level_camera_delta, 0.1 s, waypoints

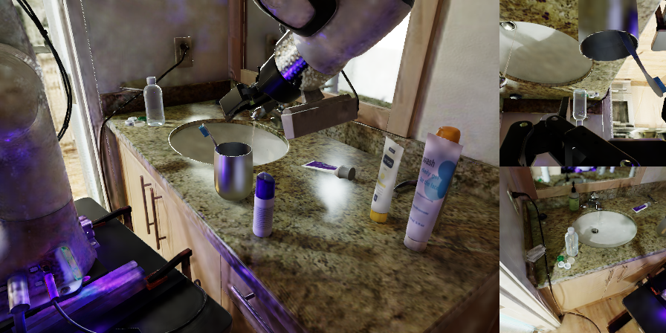R -5 182 601, -46 63 63, -80 1 -60, 89. Camera 379, 1 44 90, 100 -1 0

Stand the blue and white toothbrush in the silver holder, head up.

R500498498499500502500
